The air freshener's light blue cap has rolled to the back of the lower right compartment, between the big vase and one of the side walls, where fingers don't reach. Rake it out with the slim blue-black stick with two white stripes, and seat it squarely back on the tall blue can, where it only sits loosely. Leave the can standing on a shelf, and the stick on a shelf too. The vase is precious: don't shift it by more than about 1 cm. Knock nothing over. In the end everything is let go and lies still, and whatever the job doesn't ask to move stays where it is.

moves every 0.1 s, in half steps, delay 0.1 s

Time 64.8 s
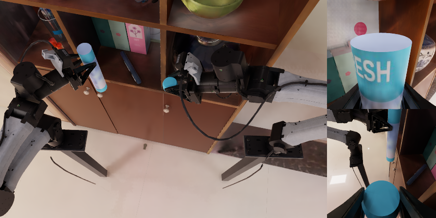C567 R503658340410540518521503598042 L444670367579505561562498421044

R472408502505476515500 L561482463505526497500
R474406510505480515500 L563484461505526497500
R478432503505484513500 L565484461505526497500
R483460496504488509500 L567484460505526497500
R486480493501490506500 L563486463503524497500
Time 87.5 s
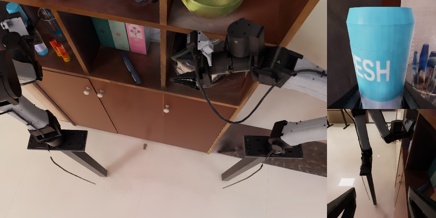C567 R506643341405531506507502600065 L369684420470504595595501530044

L500498502500500498533
L500506498498500498518
L501514494
L501514494
L503514493
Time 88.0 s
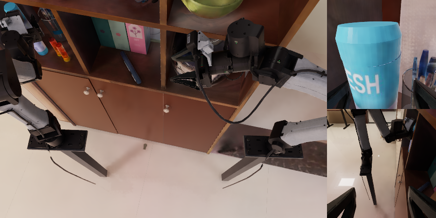C567 R506643341405531506507502600065 L369682421470502595595501530076

L503514493
L503516493
L501522494491500496500
L501530494488500494500
L510530465487500495500
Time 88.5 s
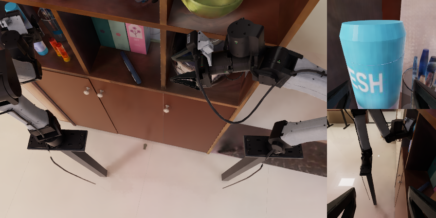C567 R506643341405531506507502600065 L369683421470503595595501530076

L520522436488500494500
L523520429489500496500
L525534422487500495500
L525548419480500494500
L523552421480500494500
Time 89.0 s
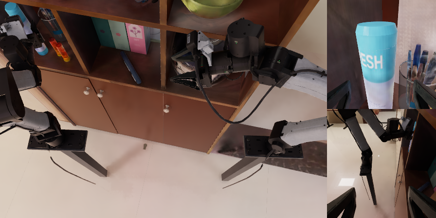C567 R506643341405531506507502600065 L372682412470507595595500530076

L526506414500500500500
L530478407513500503500
L523488429509500502500
L512514462
L503548487489500496500
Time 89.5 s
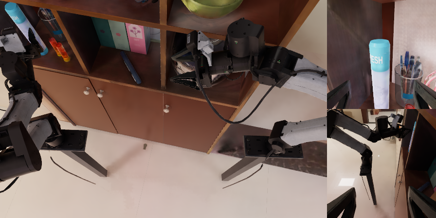C567 R506643341405531506507502600065 L377672396470496595595500530076

L502558491485500495500
L502558491485500495500
L503556493485500495500
L503558493485500495500
L503558493485500495500
L500556492485500495500
L500556492485500495500
L503556493485500495500
L503556493487500495500
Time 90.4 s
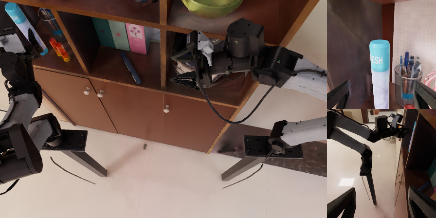C567 R506643341405531506507502600065 L377672396470497595595500530076

L503556493487500495500
L503554493487500495500
L503554493487500495500
L500500500500500500500
hold
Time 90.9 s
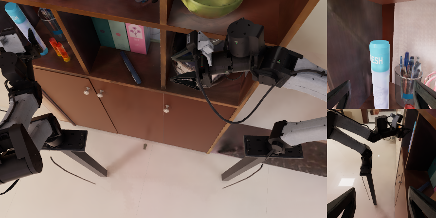C567 R506643341405531506507502600065 L377672396470496595595500530076

hold
L500512500
L500514500
L500514500
L500514500
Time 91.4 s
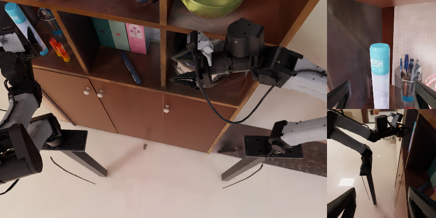C567 R506643341405531506507502600065 L377670396470495595595500530076

L500514500
L500514498
L500512498
L500514500
L500514500
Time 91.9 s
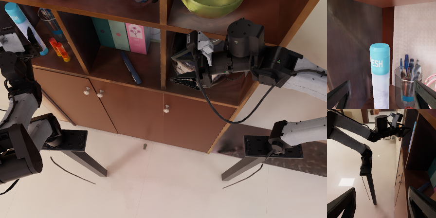C567 R506643341405531506507502600065 L377670396470495595595500530076

L500514500
L500512500
L500514500
L500512500
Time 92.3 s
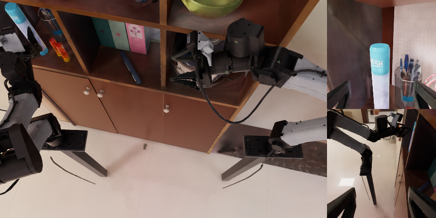C567 R506643341405531506507502600065 L377670396470495595595500530076

done
